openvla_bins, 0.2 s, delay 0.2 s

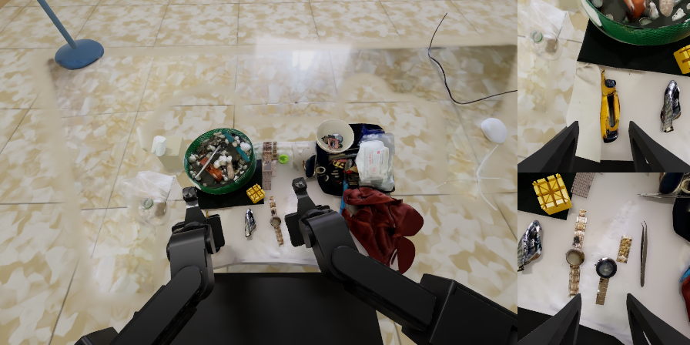R 106 125 584, -8 11 99, 96 -26 11, 44. L -137 138 575, -10 3 99, 97 -20 11, 50. Base. Camera 666, 0 -50 -87

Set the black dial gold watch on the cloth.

128 127 124 132 126 132 117 128 130 123 127 129 130 129 128 128 128
